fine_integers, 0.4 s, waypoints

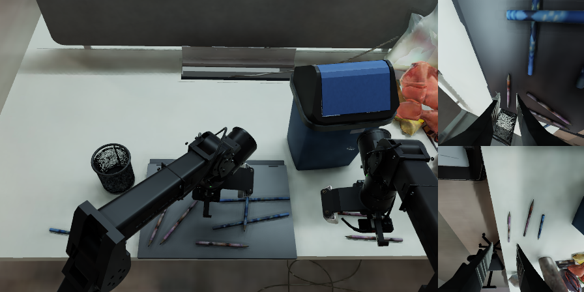R 345 -324 115, 0 -17 -99, 100 -1 0, 38. L 435 33 71, 34 16 -93, -94 2 -34, 29. Camera -4 -2 856, 57 0 -82, 5 -100 3
34512,-32374,11480,21460,21221,-1838,3772,43505,3311,7142,-19730,19484,-1799,2860

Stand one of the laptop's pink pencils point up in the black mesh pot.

34493,-32378,11468,21458,21233,-1851,3846,43743,3293,6662,-19732,19482,-1797,1706
